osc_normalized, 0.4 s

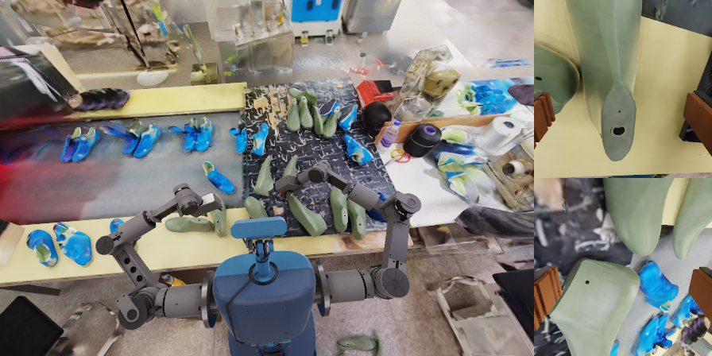R 458 -82 124, 6 66 -75, -20 74 64, 68. L 383 225 125, 12 -17 -98, 22 -96 19, 68. Camera -81 -20 1138, 53 -2 -85, -8 -100 -3

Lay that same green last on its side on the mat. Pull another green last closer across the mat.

[-0.564, 0.305, 0.011, -0.630, -0.228, 0.222, -1.00, 0.000, 0.000, 0.000, 0.000, 0.000, 0.000, -1.00]
